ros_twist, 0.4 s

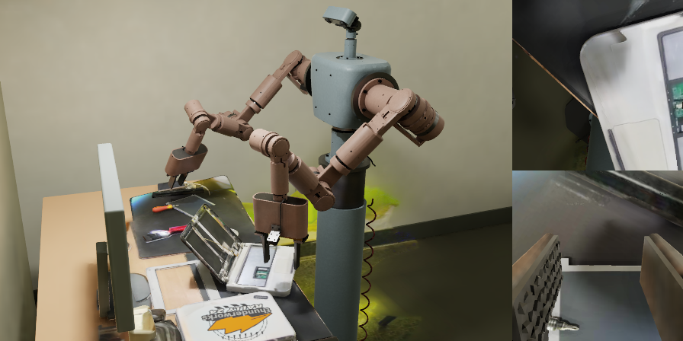R 548 -321 86, 22 -50 -84, -92 -40 -1, 37. L 414 428 117, -3 2 -100, 68 -73 -4, 82. Camera 938 1679 873, -32 -88 -34, -94 34 0

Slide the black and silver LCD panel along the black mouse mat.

right_twist: {linear: {x: 0.022, y: -0.029, z: -0.044}, angular: {x: 0.11, y: 0.06, z: -0.01}}
right_gripper: {position: 0.037}
left_twist: {linear: {x: 0.000, y: 0.000, z: 0.000}, angular: {x: 0.00, y: 0.00, z: 0.00}}
left_gripper: {position: 0.082}
